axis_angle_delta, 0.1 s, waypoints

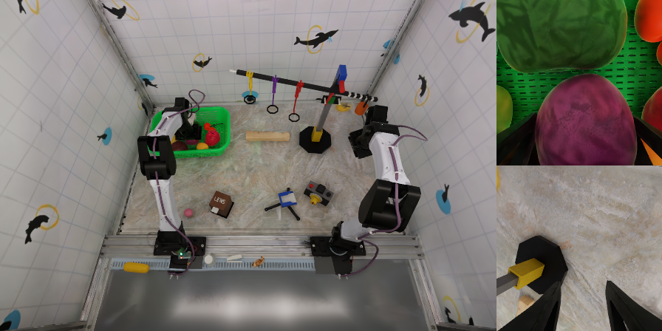R 347 -392 167, 41 -11 -91, -89 -29 -36, 37. L 495 310 48, 26 1 -96, 1 -100 0, 72. Camera -177 1 945, 50 4 -87, 1 -100 -4

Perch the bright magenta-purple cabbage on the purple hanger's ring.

right position: 0.0 0.1 0.0; rotation: 0.86 0.49 0.16 0.4; gripper: 3.6
left position: -1.3 -0.3 5.0; rotation: 0.42 0.05 0.91 0.2; gripper: 6.6
